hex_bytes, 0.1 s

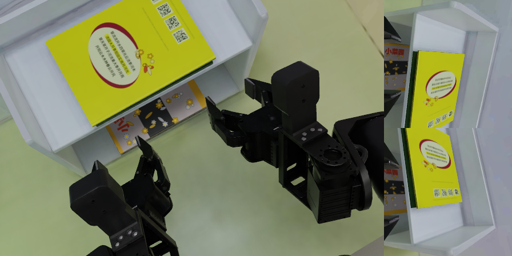R 56 731 207, -51 56 65, 85 22 47, 62. L -101 733 118, -28 56 78, 86 -22 47, 63. Camera 1086, 0 98 21, 100 0 0

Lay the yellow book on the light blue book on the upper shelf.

done
